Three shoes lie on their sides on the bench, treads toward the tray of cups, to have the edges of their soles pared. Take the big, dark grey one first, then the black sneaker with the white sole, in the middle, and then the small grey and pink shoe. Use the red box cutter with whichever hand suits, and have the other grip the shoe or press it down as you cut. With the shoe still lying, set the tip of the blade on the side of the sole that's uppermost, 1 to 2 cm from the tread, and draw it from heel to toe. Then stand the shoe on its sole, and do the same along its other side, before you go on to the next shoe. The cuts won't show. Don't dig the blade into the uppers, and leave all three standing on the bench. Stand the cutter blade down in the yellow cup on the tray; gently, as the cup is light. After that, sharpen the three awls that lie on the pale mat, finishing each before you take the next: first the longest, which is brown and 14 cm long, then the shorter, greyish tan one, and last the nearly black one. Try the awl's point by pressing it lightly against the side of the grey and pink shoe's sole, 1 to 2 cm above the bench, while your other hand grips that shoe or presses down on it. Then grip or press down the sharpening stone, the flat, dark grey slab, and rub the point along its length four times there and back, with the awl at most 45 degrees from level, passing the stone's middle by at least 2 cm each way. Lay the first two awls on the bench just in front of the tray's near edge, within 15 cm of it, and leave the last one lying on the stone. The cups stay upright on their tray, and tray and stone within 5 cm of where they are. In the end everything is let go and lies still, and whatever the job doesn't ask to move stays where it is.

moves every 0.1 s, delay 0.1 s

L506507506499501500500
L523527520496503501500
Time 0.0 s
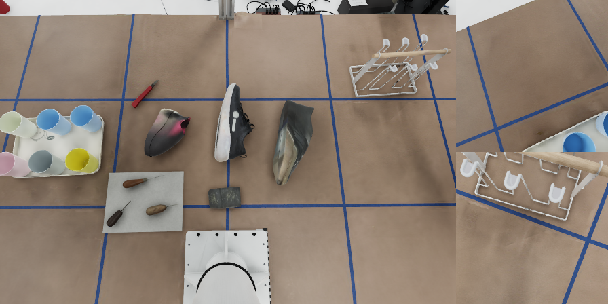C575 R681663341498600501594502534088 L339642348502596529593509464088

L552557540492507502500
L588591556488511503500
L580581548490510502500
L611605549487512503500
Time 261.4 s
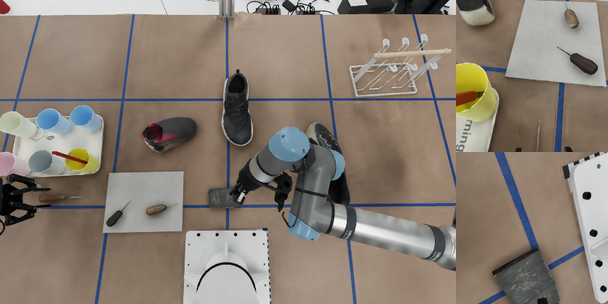C575 R509701271463589474468461414000 L368695268549586513516505401046

R501504498
R501504498
R501504498
R501504498
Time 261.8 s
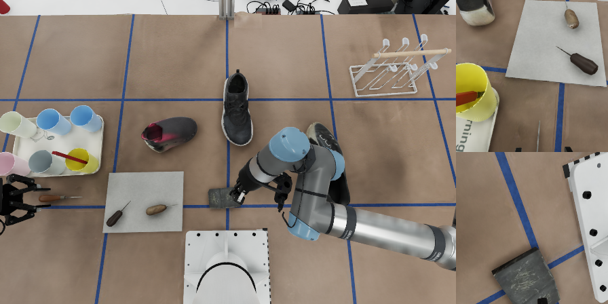C575 R509701271462589474468461413000 L368695268549586513516505401046

R501502499
hold
hold
hold
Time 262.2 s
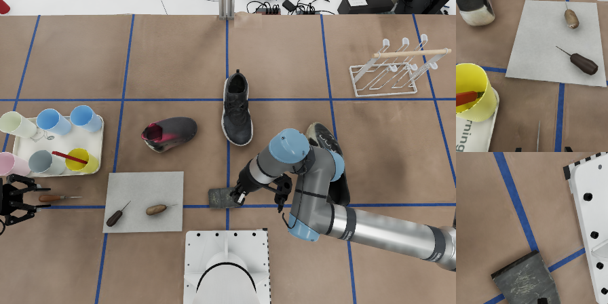C575 R509702270463589474468461414000 L369695268549586513516505401046

hold
R492500508502499501500
R470502528507496503500
R440502558514492506500
R407497591522488509500
R418495580520489508500
R400485599525487509500
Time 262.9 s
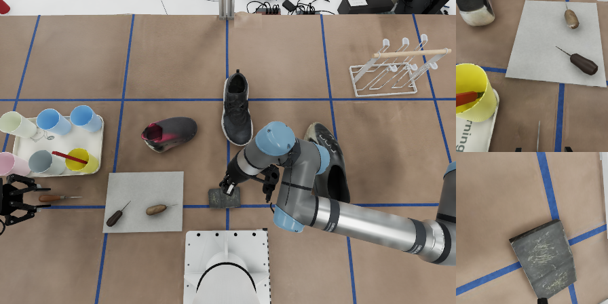C575 R494703284460590482476471407000 L369695268549586513516505401046

R425485574519490506500
R411473590523488507500
R405462598525487506500
R423466581521490505500
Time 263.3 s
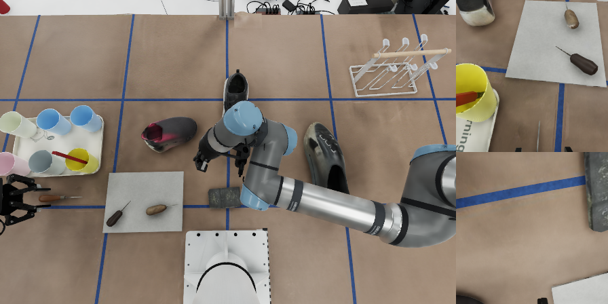C575 R474699304456589494487487402000 L369695268549586513516505401046

R425460579521490504500
R442465563517492503500
R459473545512495502500
R474481529508497502500
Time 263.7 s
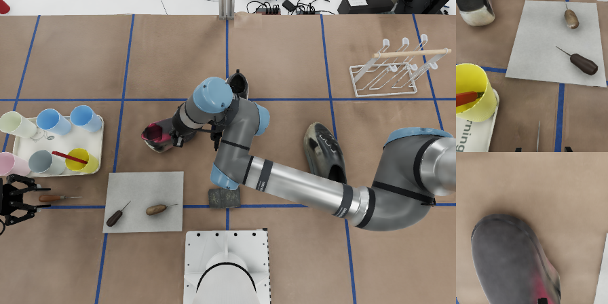C575 R457691322453588505495502400000 L369695268549586513516505401046

R485488516504498501500
R492493509
R496495505
R497496503
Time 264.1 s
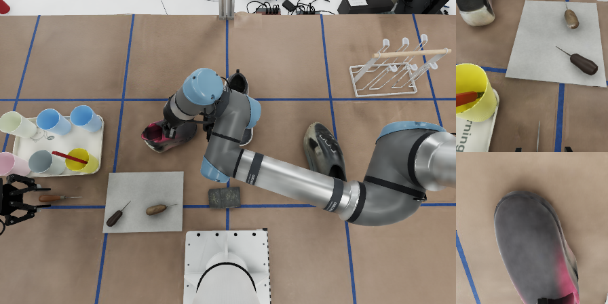C575 R454689325452588507496506400000 L369695268549586513516505401046

R498497502
R499498501
hold
hold
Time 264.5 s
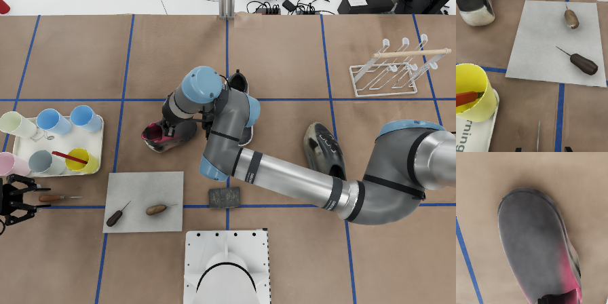C575 R453688326452587507496506400000 L369695268549586513516505401046

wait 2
R501503499
R501505500
R501507500
R501509500
R501510499
R501509499
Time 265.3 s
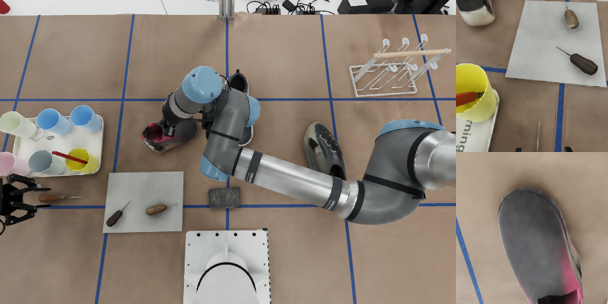C575 R453689326452587507496506400000 L369695268549586513516505401046

R501509499
R501509498
R501508498
R501507498
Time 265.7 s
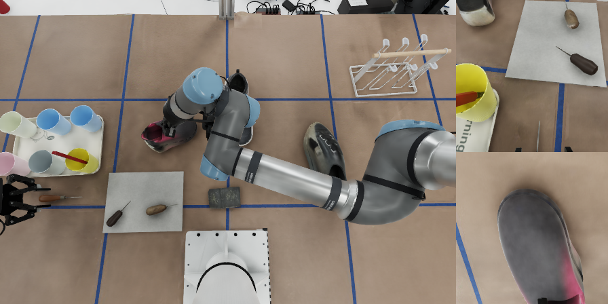C575 R453690326452587507496506400000 L369695268549586513516505401046

R501507498
R501507498
R501507498
R501507499
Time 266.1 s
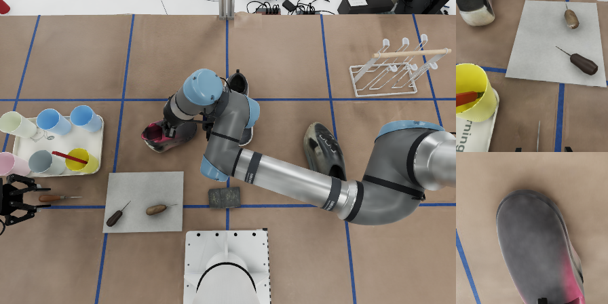C575 R453691326452587507496506400000 L369695268549586513516505401046

R501506499
R501505499
R501505499
R502505499
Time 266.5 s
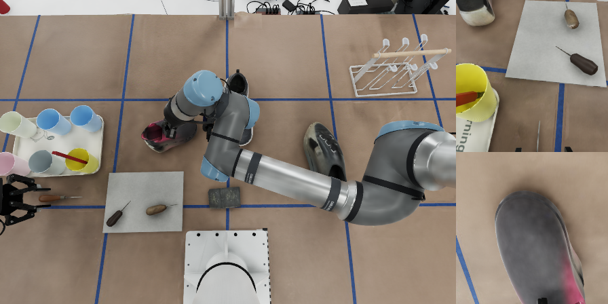C575 R453692326452587507496506400000 L369695268549586513516505401046

R502505499
R502505499
R501504499
R501503499
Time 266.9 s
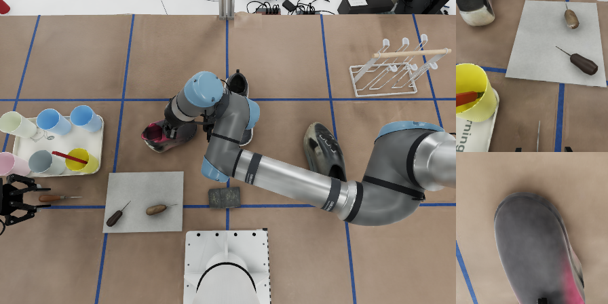C575 R453693326452587507496506400000 L369695268549586513516505401046

R501503499
R502503499
R502503499
R502503499
R502503499
R502503499
R502503499 L516505504500499499500
R502503499 L559517510500499497500
R502503499 L618530510500497494500
R502503499 L612527509500498494500
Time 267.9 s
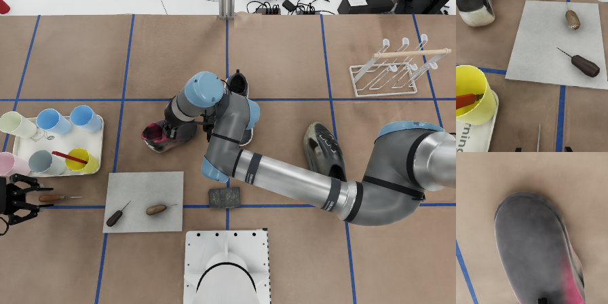C575 R453693326452587507496506400000 L373697269549586513517505402046

R502503499 L655530496500496492500
R502503499 L622521492500497494500
R502503499 L651517476499496492500
R502503499 L616510478499497493500
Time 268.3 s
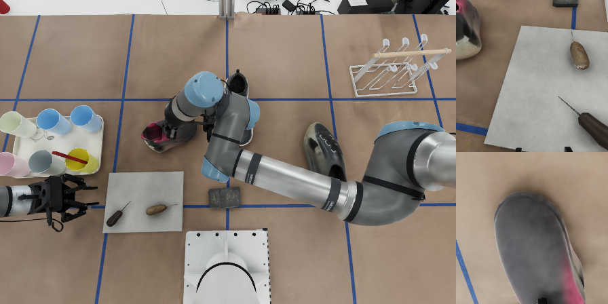C575 R453693326452587507496506400000 L404704270554583514519504402046

R502503499 L628504466498496492500
R502503499 L610499465498496493500
R502503499 L583498472498497494500
R502503499 L555497480499498496500
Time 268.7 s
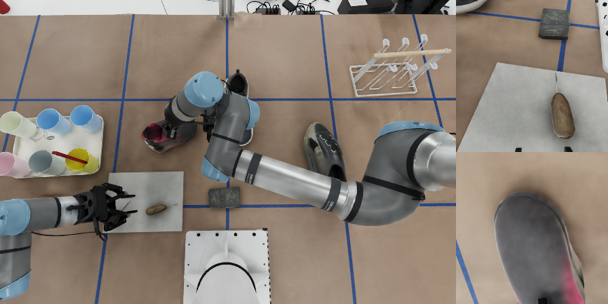C575 R453693326452587507496506400000 L433706264558580515522502403046

R502503499 L531497488
R502503499 L516498494
R502503499 L509498497
R502503499 L505499499
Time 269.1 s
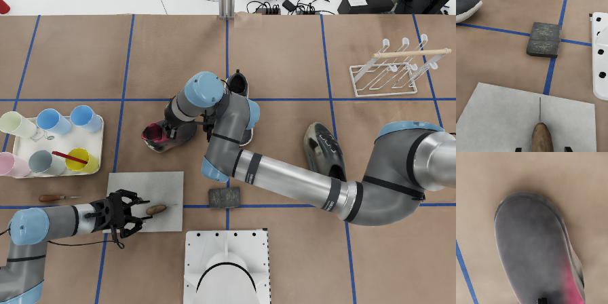C575 R453693326452587507496506400000 L443705260560579515524501403046

R502503499 L503499499
R502503499
R502503499
R502503499
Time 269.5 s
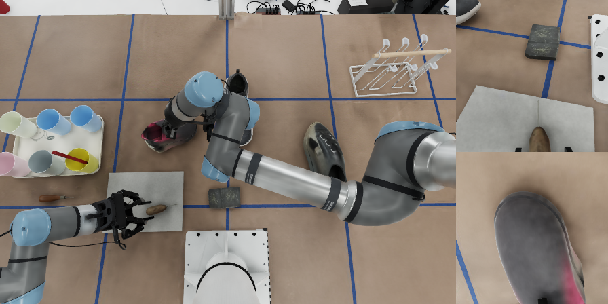C575 R453693326452587507496506400000 L444705260560579515524501403046

R502503499
R502503499
R502503499 L499503501
R502503499 L499506501
R502503499 L499509501
R502503499 L499511501
R502503499 L500511501
R502503499 L500511501
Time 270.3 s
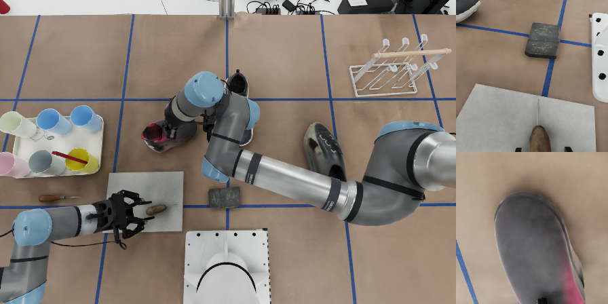C575 R453693326451587507496506400000 L444707260560579515524500403046

R502503499 L500509500
R502503499 L500508500
R502503499 L499508500
R502503499 L499507500
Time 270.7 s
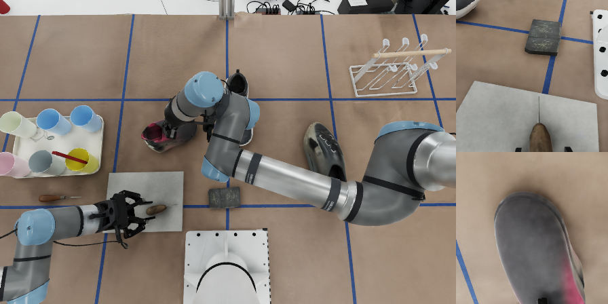C575 R453693326451587507496506400000 L444709260560579515524500403046

R502503499 L500507500
R502503499 L500507500
R502503499 L500506500
R502503499 L500506500
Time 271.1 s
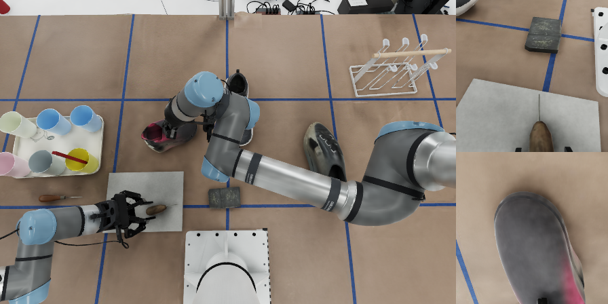C575 R453693326451587507496506400000 L444710260560579515524500403046

R502503499 L500505500
R502503499 L500505500
R502503499 L500505500
R502503499 L500505500
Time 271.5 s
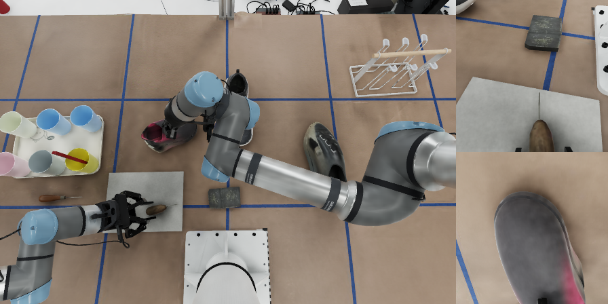C575 R453693326451587507496506400000 L444711260560579515524500403046

R502503499 L500505500
R502503499 L500505500
R502503499 L500505500
R502503499 L500505500
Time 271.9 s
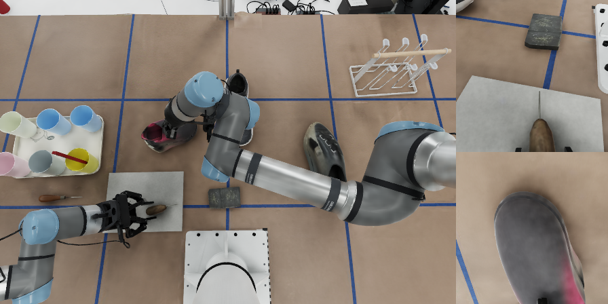C575 R453693326451587507496506400000 L444713260560579515524500403046

R502503499 L500504500
R502503499 L500503500
R502503499 L500503500
R502503499 L500502500
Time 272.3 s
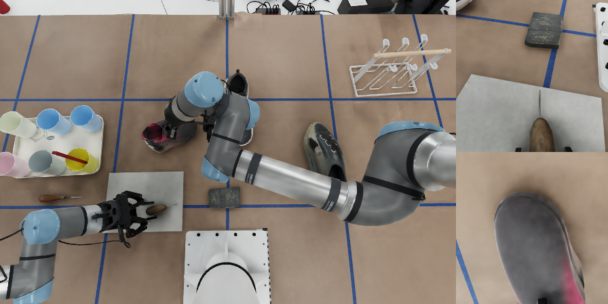C575 R453693326451587507496506400000 L444713260560579515524500403046

R502503499
R502503499
R502503499
R502503499
R502503499
R502503499 L500500500500500500460
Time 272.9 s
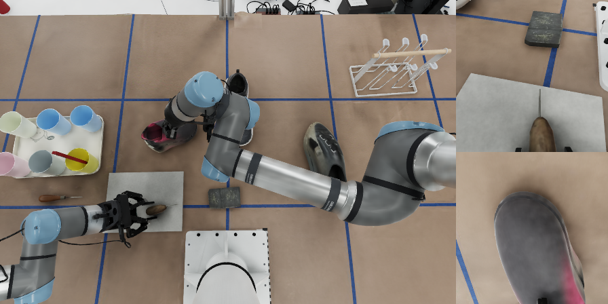C575 R453693326451587507496506400000 L444714260560579515524501403046

R502503499 L500500500500500500460
R502503499 L500500500500500500460
R502503499
R502503499 L500500500500500500470
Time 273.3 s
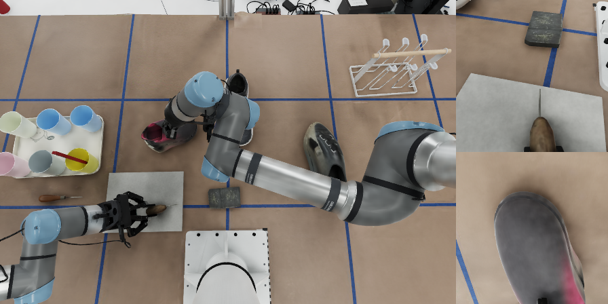C575 R453693326451587507496506400000 L444714260560579515524501403029

R502503499 L500500500500500500472
R502503499 L500500500500500500472
R502503499 L500500500500500500472
R502503499
R502503499
R502503499
R502503499
R502503499 L500496500
R502503499 L500493500
R502503499 L500485500
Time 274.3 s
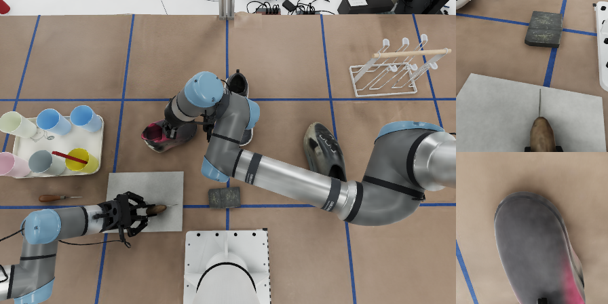C575 R453693326451587507496506400000 L444714260560579515524501403028

R502503499 L499479499
R502503499 L499480501498492502490
R502503499 L499483502497484503490
R502503499 L500487504495477504490
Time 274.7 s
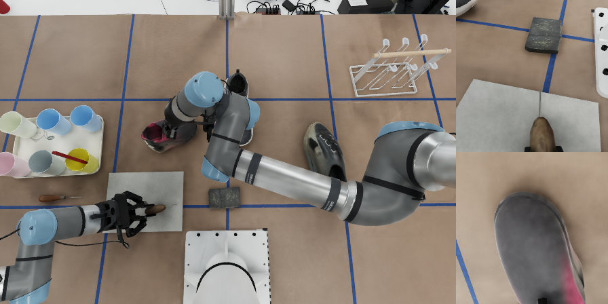C575 R453693326451587507496506400000 L444709260559579516527500404028

R502503499 L500490504495472504490
R502503499 L500492505494470504490
R502503499 L500492505494469505490
R502503499 L500493505494469505490
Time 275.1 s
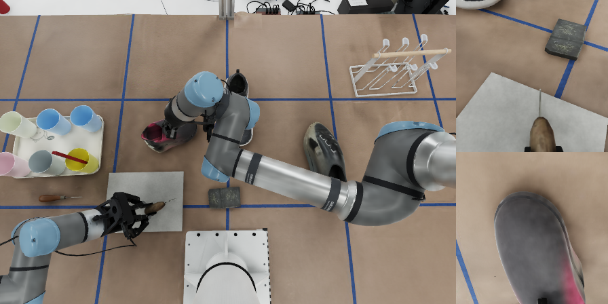C575 R453693326451587507496506400000 L444707261552582524545497411028

R502503499 L500493505494469505490
R502503499 L500493505494468505490
R502503499 L501492504494468504490
R502503499 L501492504494468504490
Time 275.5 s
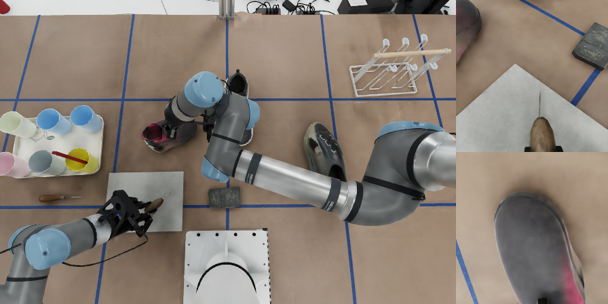C575 R453693326451587507496506400000 L444706262541585532567495426028

R502503499 L501492504494468504490
R502503499 L501492504494468505490
R502503499 L501492505494468505490
R502503499 L501492504494468505490
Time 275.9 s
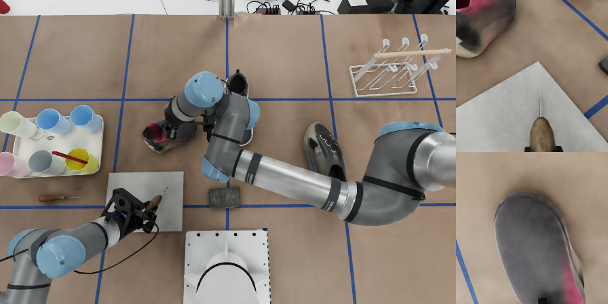C575 R453693326451587507496506400000 L445704263527589537586495450028

R502503499 L501492504494468505490
R502503499 L501492504494468505490
R502503499 L501491505494468505490
R502503499 L501493504496476503490
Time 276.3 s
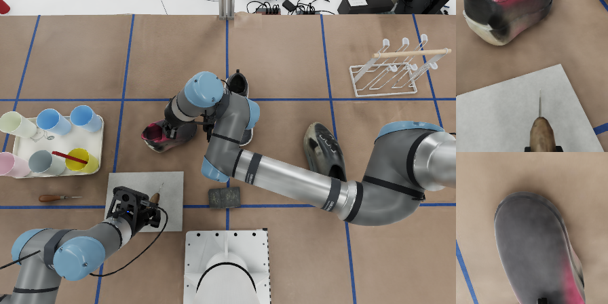C575 R453693326451587507496506400000 L445703264515591538596497471028

R502503499 L500495503497484502490
R502503499 L500497502499491501490
R502503499 L500498501499495500490
R502503499
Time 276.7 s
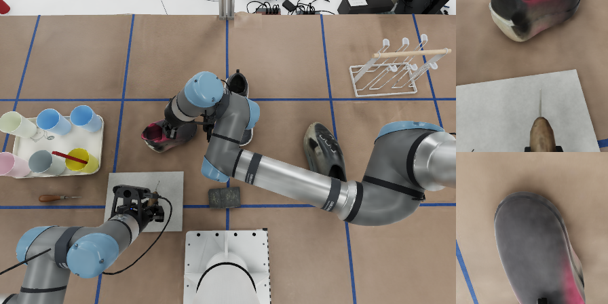C575 R453693326451587507496506400000 L445701264507593537599498487028

R502503499
R502503499
R502503499
R502503499
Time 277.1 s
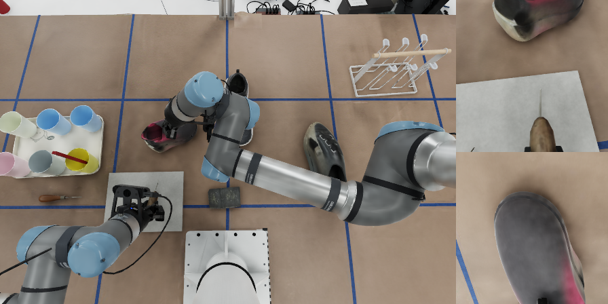C575 R453693326451587507496506400000 L445701264506593537599498489028

R502503499
R502503499
R502503499 L503504505501498501490
R502503499 L511513519502489502490
R502503499 L522522538505478503490
R502503499 L533528558507467503490
R502503499 L542525573509460503490
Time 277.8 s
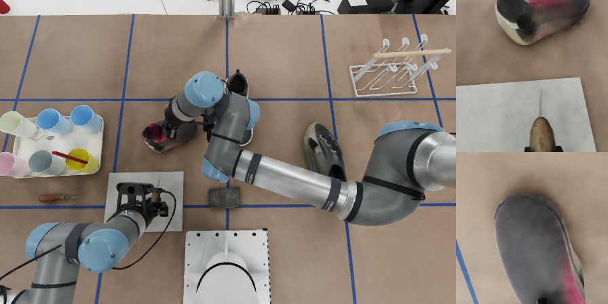C575 R453693326451587507496506400000 L449704270501592539600499500028

R502503499 L544518578510459503490
R502503499 L538510567509466502490
R502503499 L526504548507476502490
R502503499 L516501530505485501490
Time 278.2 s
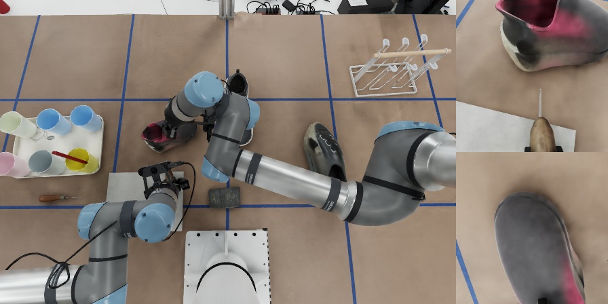C575 R453693326451587507496506400000 L458709285487589543596500528028

R502503499 L508500516503492501490
R502503499 L503500508501496500490
R502503499 L501500504
R502503499
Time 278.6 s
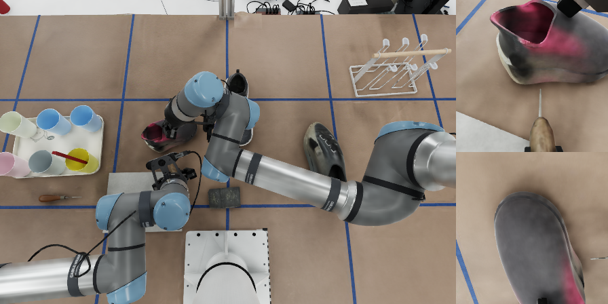C575 R453693326451587507496506400000 L460708291482588545593500537028

R502503499
R502503499
R502503499
R502503499
R502503499 L499501500
R502503499 L499501501
R502503499 L498501502
R502503499 L497501502
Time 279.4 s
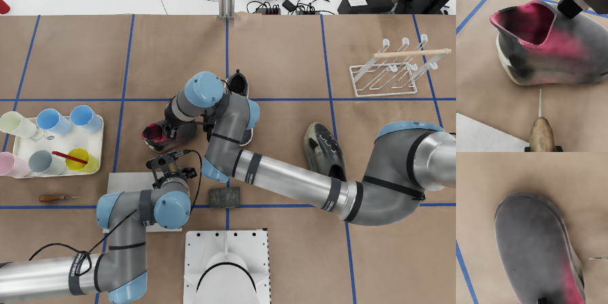C575 R453693326451587507496506400000 L460709291482588544593500538028

R502503499 L497501503
R502503499 L498501503
R502503499 L498501503
R502503499 L498501504
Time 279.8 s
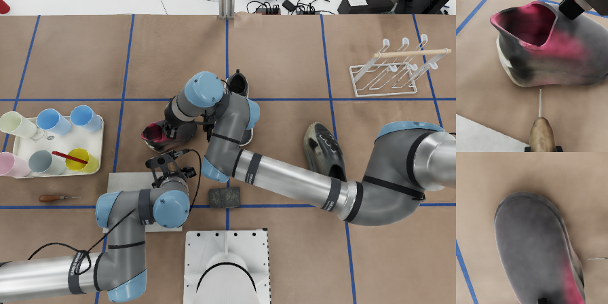C575 R453693326451587507496506400000 L460709292482588544593500538028

R502503499 L498501503
R502503499 L498501503
R502503499 L498501503
R502503499 L499500503
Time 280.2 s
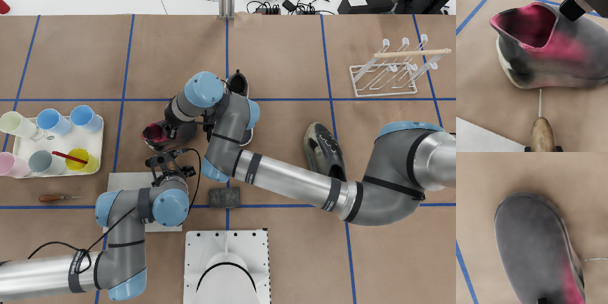C575 R453693326451587507496506400000 L459709293482588544593500538028

R502503499 L499500503
R502503499 L499500503
R502503499 L499500502
R502503499 L499500502
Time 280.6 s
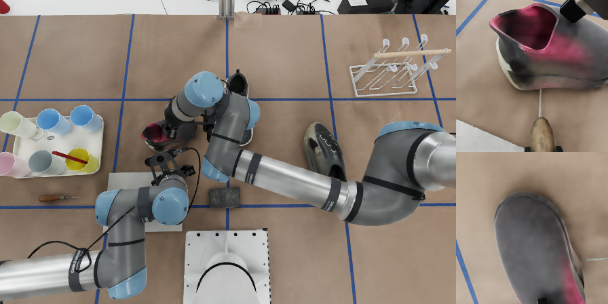C575 R453693326451587507496506400000 L459709293482588544593500538028

R502503499 L499501502
R502503499 L499501502
R502503499 L499501502
R502503499 L499501502
R502503499 L499500502
R502503499 L499500502
